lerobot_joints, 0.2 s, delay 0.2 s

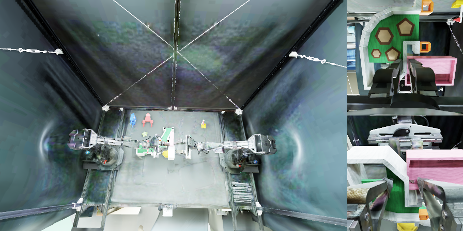R joints -8 -10 47 -14 -26 12, 30 -12 222, 1 98 -21, 100 -1 0, 33. L joints 7 -10 46 15 -27 -11, 32 19 221, 0 -98 -21, 100 0 1, 6. Camera -234 9 1226, 45 -1 -90, 2 -100 2
{"right_j1.pos": -7.7, "right_j2.pos": -10.0, "right_j3.pos": 47.0, "right_j4.pos": -14.2, "right_j5.pos": -26.2, "right_j6.pos": 12.2, "right_grip.pos": 51, "left_j1.pos": 7.0, "left_j2.pos": -9.5, "left_j3.pos": 46.0, "left_j4.pos": 14.6, "left_j5.pos": -26.6, "left_j6.pos": -10.9, "left_grip.pos": 10}

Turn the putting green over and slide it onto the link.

{"right_j1.pos": -7.8, "right_j2.pos": -10.1, "right_j3.pos": 47.7, "right_j4.pos": -14.3, "right_j5.pos": -27.0, "right_j6.pos": 12.5, "right_grip.pos": 52, "left_j1.pos": 7.0, "left_j2.pos": -9.4, "left_j3.pos": 46.2, "left_j4.pos": 14.6, "left_j5.pos": -26.7, "left_j6.pos": -10.9, "left_grip.pos": 0}
